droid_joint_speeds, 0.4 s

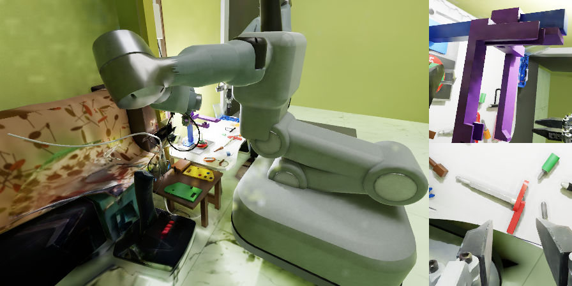R joints -87 -41 30 130 135 -40 9, 268 -247 178, -6 17 -98, 35 -92 -18, 34. L joints 151 13 -85 -138 -146 -10 -7, 358 27 238, 51 -73 -46, 10 -48 87, 101. Camera -223 800 567, 44 -77 -46, -87 -49 -1

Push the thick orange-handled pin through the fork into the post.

[-0.33, -0.06, -0.20, -0.21, -0.56, 0.10, -0.50, 0.66, 0.00, 0.00, 0.00, 0.00, 0.00, 0.00, 0.00, 0.00]
